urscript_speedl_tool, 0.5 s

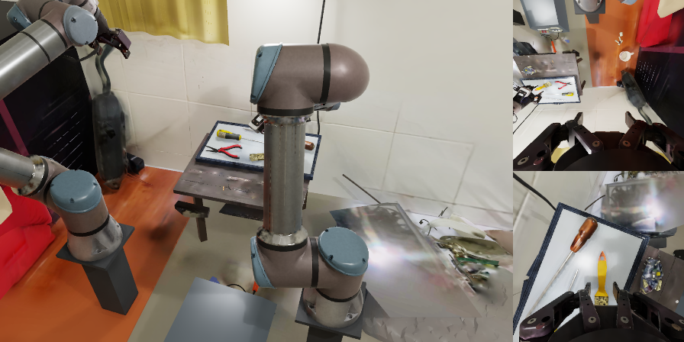R 61 874 1135, -1 100 0, 12 0 -99, 48. L -426 516 1131, 14 89 44, -96 1 29, 87. Camera 938, 0 65 76, 100 0 0

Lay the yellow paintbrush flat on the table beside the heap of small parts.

speedl(in_tool([0.003, -0.001, 0.017, 0.00, 0.00, 0.00]), a=5) # right
rq_move(114) # right
speedl(in_tool([0.000, 0.000, 0.000, 0.00, 0.00, 0.00]), a=5) # left
rq_move(0) # left
